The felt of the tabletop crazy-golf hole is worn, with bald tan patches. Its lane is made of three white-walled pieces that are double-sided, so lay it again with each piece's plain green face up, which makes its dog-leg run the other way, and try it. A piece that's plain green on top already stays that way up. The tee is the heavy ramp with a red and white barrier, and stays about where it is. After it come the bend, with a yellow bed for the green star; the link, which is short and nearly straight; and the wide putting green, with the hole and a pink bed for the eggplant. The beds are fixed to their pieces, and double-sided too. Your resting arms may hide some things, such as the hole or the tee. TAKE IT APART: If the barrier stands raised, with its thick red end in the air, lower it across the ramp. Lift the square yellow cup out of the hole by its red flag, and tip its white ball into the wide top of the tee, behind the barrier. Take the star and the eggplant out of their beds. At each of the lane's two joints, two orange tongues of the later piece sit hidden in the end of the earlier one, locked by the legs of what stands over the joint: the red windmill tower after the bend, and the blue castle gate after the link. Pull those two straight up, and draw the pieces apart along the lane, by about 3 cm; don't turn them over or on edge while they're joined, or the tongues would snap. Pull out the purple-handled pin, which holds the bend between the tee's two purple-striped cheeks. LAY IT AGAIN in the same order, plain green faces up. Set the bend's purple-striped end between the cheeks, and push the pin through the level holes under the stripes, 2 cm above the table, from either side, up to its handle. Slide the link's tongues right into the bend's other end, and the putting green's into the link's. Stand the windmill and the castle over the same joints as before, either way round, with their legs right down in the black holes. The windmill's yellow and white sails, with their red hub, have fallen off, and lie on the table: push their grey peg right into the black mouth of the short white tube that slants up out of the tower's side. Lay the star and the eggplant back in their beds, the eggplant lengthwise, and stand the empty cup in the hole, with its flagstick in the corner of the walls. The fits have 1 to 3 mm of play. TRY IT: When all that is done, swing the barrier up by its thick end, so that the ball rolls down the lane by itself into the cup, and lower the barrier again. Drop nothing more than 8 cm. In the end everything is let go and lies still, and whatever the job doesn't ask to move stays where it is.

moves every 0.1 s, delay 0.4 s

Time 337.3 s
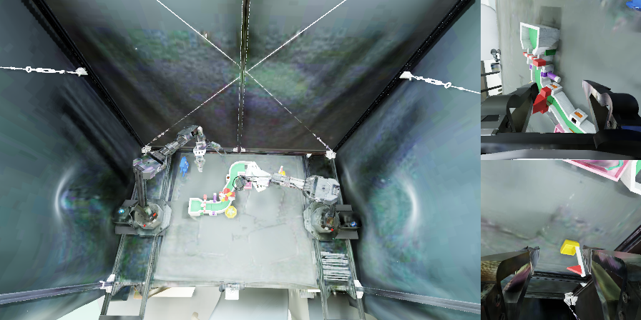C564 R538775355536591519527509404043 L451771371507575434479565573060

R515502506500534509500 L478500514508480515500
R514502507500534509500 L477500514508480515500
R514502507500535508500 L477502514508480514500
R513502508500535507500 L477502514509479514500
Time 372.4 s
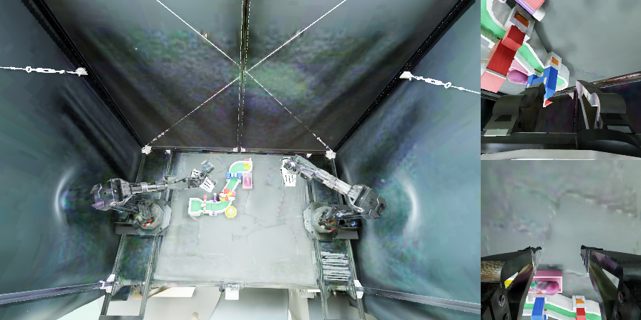C564 R561767351497600501502499600039 L469779356549577542426512566041

R501503499 L499494491486485504500
R501502499 L498494492486485504500
L498494492485486504500
R500502500 L498494492484487504500
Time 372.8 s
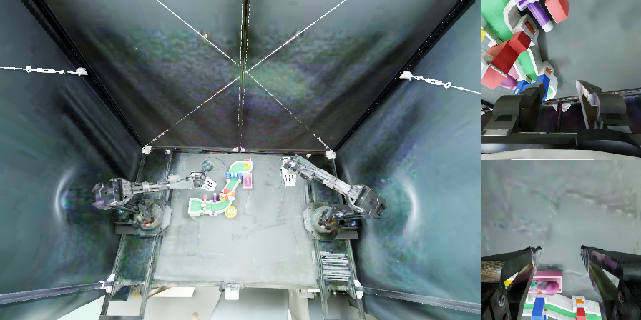C564 R561767351497600501502499600039 L466778353534586538413513547041

R500502500 L498494493484488504500
R500502499 L498493493483489504500
R500502500 L498494492483490505500
L498494493482491505500
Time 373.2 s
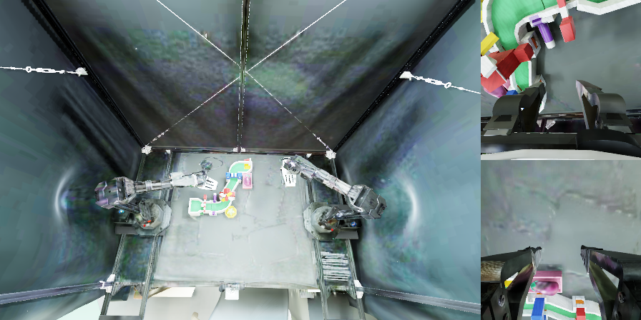C564 R561767351497600501502499600039 L463779349521594526405513529041

L498494492482492504500
R501502499 L498494492481492504500
L499494492481494504500
L499495492481495505500
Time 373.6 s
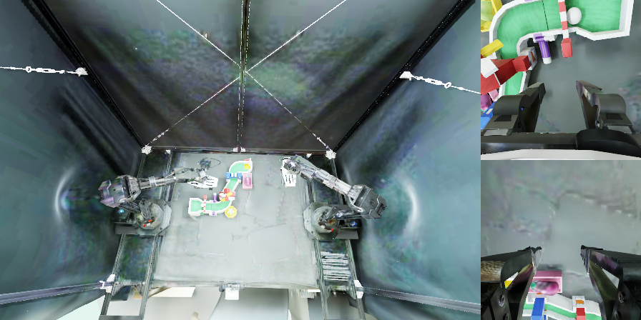C564 R561767351497600501502499600039 L460779345510599507401509514041

L500498495486497503500
L502500497492498501500
L503501499496498499500
L503501499497499499500
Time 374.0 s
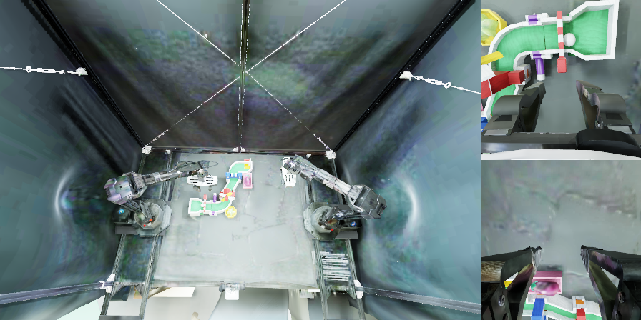C564 R561767351498600501502499600039 L458780341502599484400503504041

L501503499497499500500
L500504499497499500500
L500503499
hold
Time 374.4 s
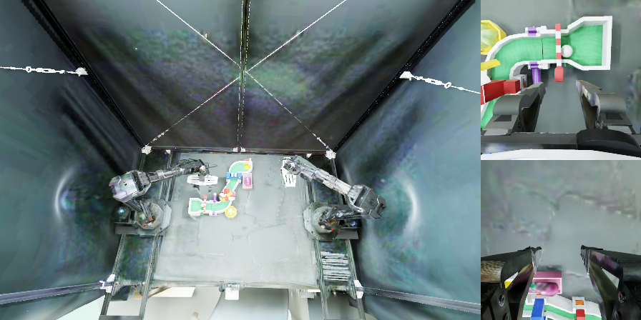C564 R561767351498600501502499600039 L457781338500596473400500502041

L501498502
L501498502
L502497503
L501497503
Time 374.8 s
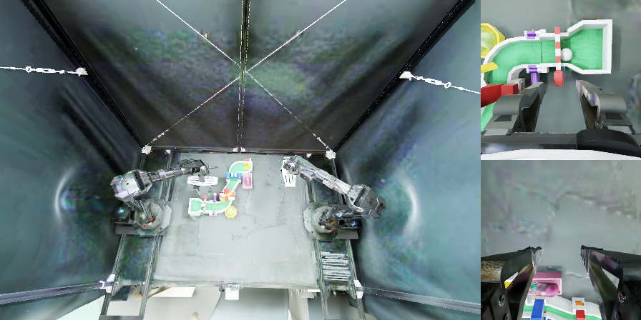C564 R561768351499600501502499600039 L457783337499595470400499502041

L501498503
L502498502
L501498502
L501498502
L502497502
L502497502
L501497503
L502497502
L501497503
L502497502
L502497502
L502497502
L502497502
L502497502
L502497502
L502497502
L501498502
L501497502
L501498501
L502498501
L502498501
L502501500
L503504499
L504505498
L503508495
L503509494500502500500
L502509493
L501509492
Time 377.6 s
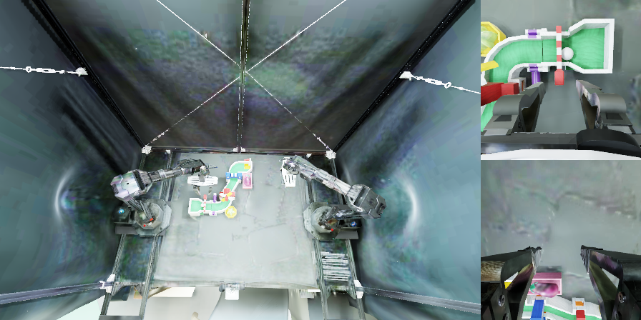C564 R561768351499600501502499600039 L457783338500595470400500501041

L500511492
L499512493
L499511493
L499510493
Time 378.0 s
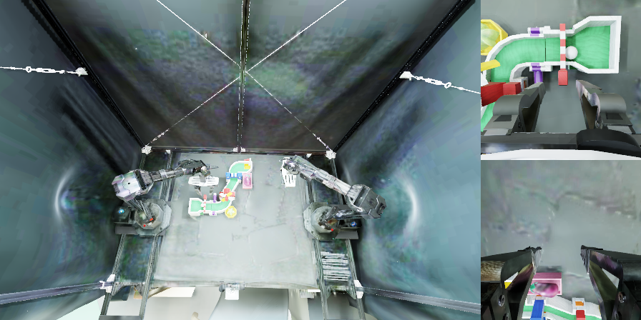C564 R561768351499600501502499600039 L459785338501596471400501501041

L499510493
L499511493
L498511492
L498511492
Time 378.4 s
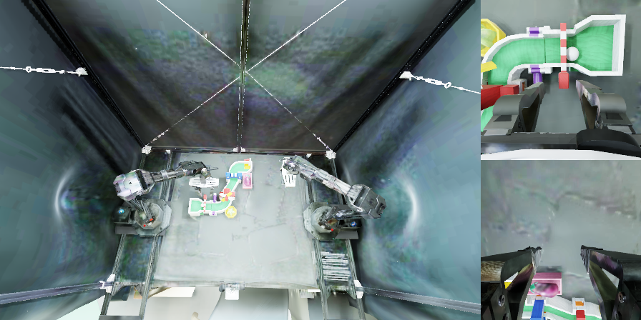C564 R561768351499600501502499600039 L459787337501596471400501501041

L498509493
L499507494
L498505495
L498504494
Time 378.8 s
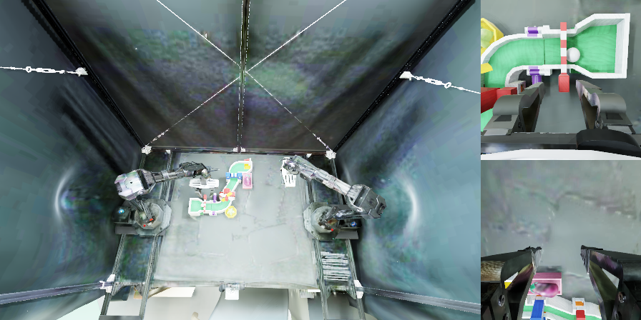C564 R561768351499600501502499600039 L459790336501596471400501501041

L498503495
L498503495
L499503494
L499503494
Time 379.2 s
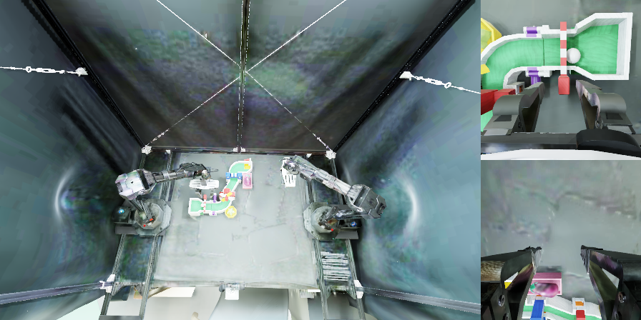C564 R561768351499600501502499600039 L459791336501596471400501501041

L499503495
L499503495
L498503495
L499503495
L499503495
L498503495
L499503495
L498503495
L498503495
L499503495
L498503495
L499503495
L498503495
L498503495
L498503495
L499503495
L499503495
L499503496
L499503496
L498503496
L498502497500500501495
L497501498500500501495
L497501498500500501492
L498500498500500501492
L498500498500500501492
L498501498500500501492
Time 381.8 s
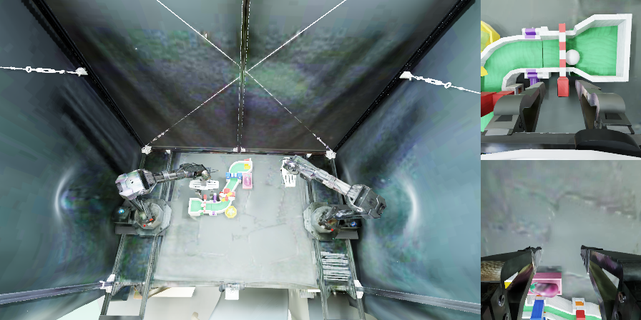C564 R561768351499600501502499600039 L458792335501595470400501501039

L498501498500500501492
L498501498500500501492
L498501498500500501492
L498501498500500501492
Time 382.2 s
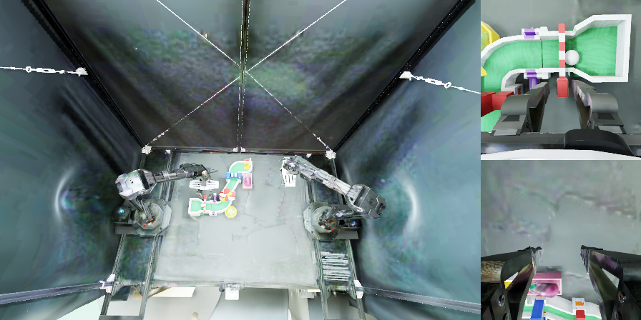C564 R561768351499600501502499600039 L458792335500595470400501501028

L499501498500500500492
L499500498500500500494
L499501499500501500494
L500501498500500500495
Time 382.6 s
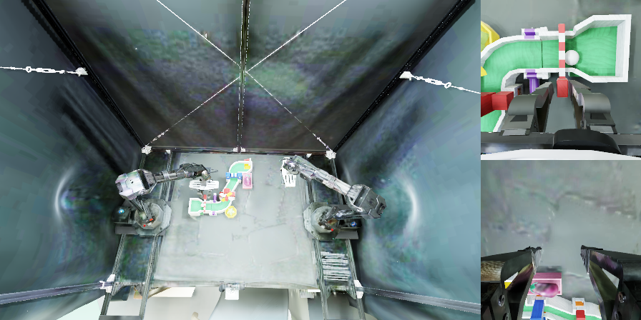C564 R561768351499600501502499600039 L458792335500595470400500501017

L500501498500500500495
L500501498500500500506
hold
hold
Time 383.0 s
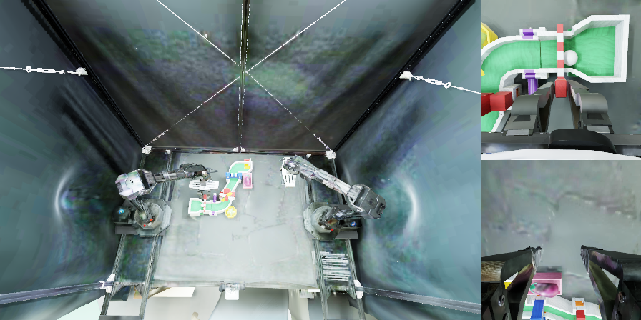C564 R561768351499600501502499600039 L458792335500595470400500501014

L502490496500500499500
L503480494501501498500
L503473491
L503470488
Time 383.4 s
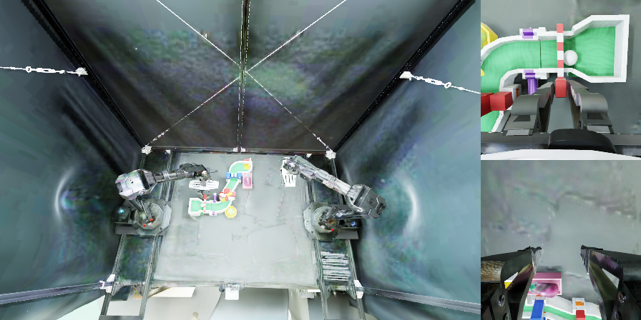C564 R561768351499600501502499600039 L458792335500595470400500501014

L503472485
L503474482
L503476479
L503478477
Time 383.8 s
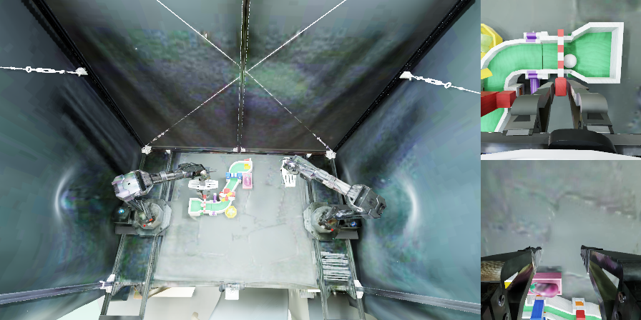C564 R561768351499600501502499600039 L458787334500596471400500500014

L502481477
L503485478
L502488480
L502491486
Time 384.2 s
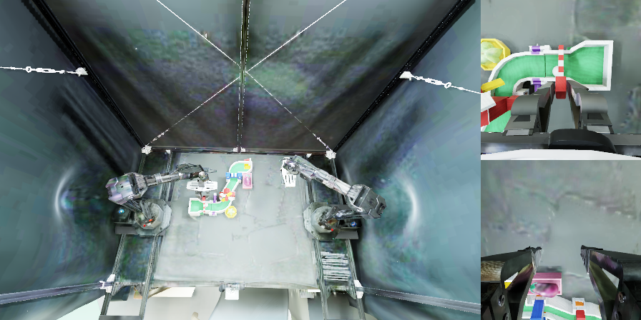C564 R561768351499600501502499600039 L458780329501596471400501500014

L503493488
L502495488
L502495486
L502495485499501499500
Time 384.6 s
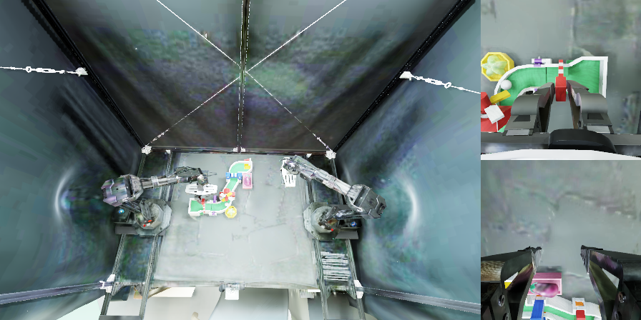C564 R561768351499600501502499600039 L458776324500596472400500501014

L501496486
L501496487
L501497489
L501497492
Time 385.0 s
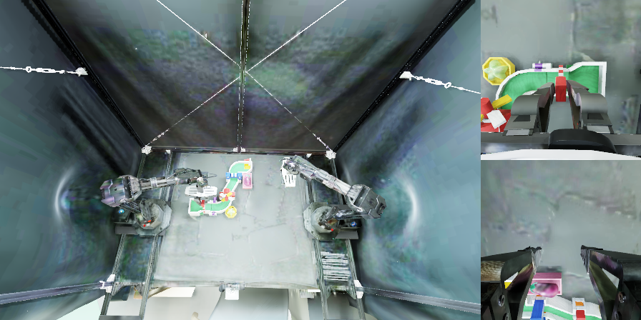C564 R561768351499600501502499600039 L458775321500596472400500501014

L502497494
L501498494
L501498494
L501498494
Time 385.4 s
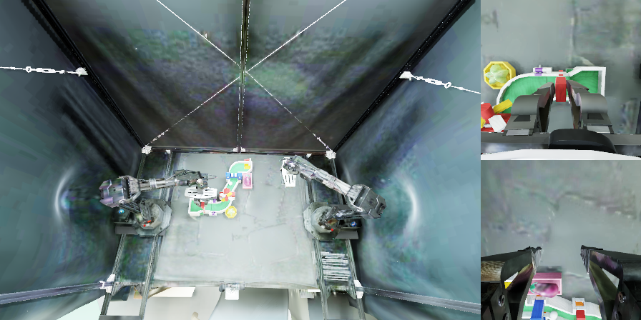C564 R561768351499600501502499600039 L458774319500596472400500501014

L501498495
L501498494
L502498494
L501498494
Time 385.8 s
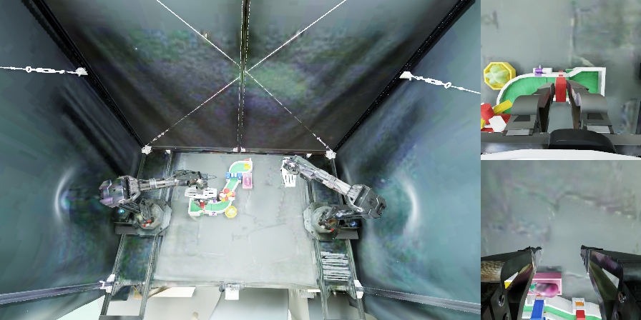C564 R561768351499600501502499600039 L458774319500596472400500501014

L501498495
L502497495
L501498494
L501498495
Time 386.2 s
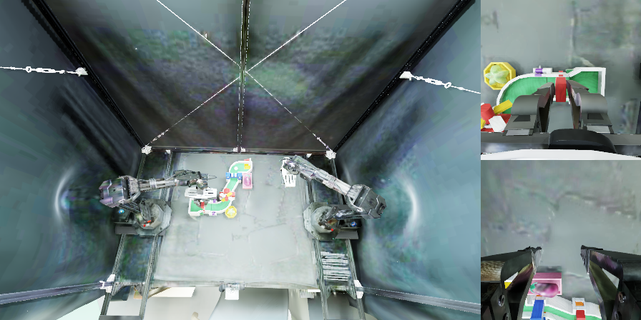C564 R561768351499600501502499600039 L458774319500596472400500501014

L501498495
L501498495
L501498495
L501498494
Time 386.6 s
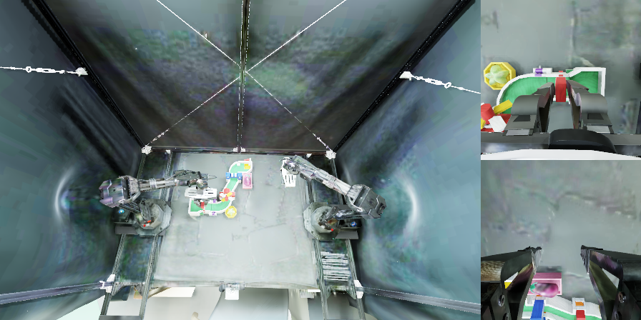C564 R561768351499600501502499600039 L458774319500596472400500501014

L502498495
L502498496
L501498496
L501498497
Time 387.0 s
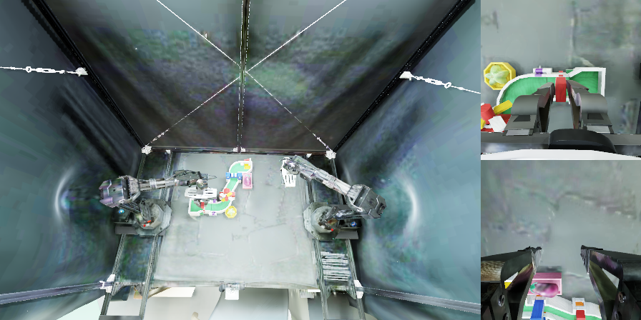C564 R561768351499600501502499600039 L458774319500596472400500501014

L502498498
L501498498
L501498498
L502498498
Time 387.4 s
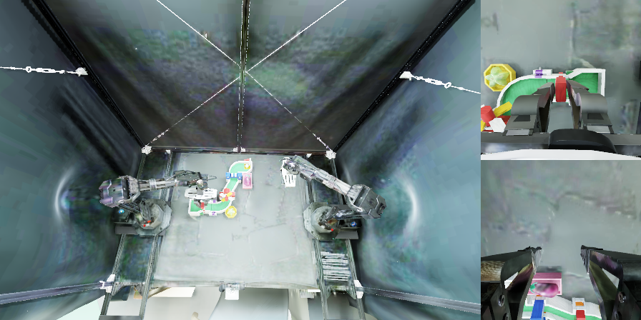C564 R561768351499600501502499600039 L458774318500596471400500501014

L501498498
L501498498
L501498499
L501498498
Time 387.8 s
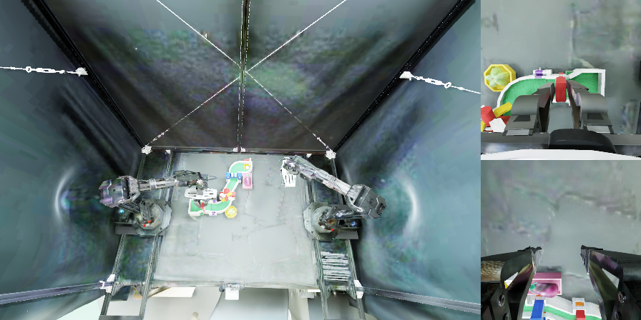C564 R561768351499600501502499600039 L458774318500596471400500501014

L501498498
L500504509499500500500
L499509521499500501500
L499513528
L499516533
L499519531
L499521529
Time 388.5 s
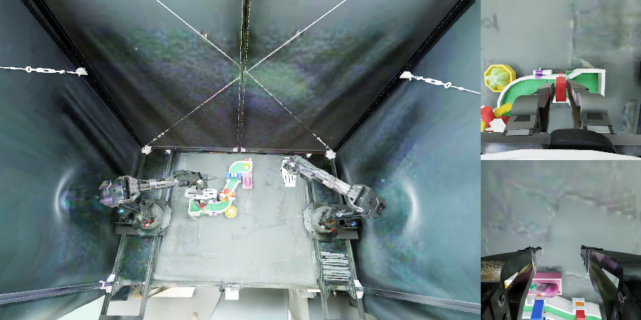C564 R561768351499600501502499600039 L458774318500595470400501502014

L499523525
L499524523
L499518516
L498517513
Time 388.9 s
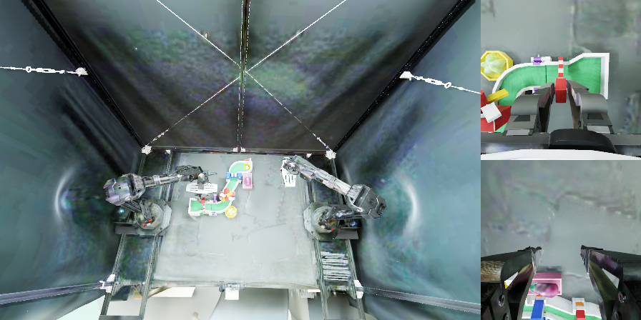C564 R561768351499600501502499600039 L458779327500595469400501502014

L499518513
L498519513
L498514511
L498512509
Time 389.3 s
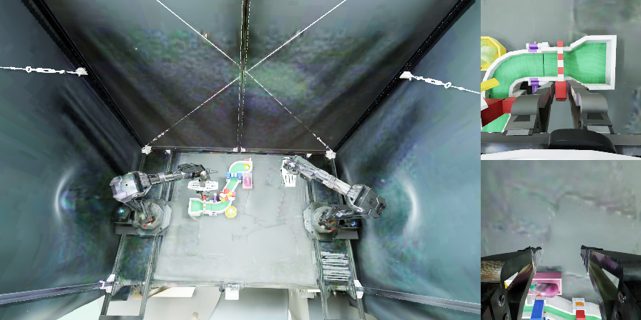C564 R561768351499600501502499600039 L458785331499595469400500502014

L498512508
L499512508
L498512508
L499512508
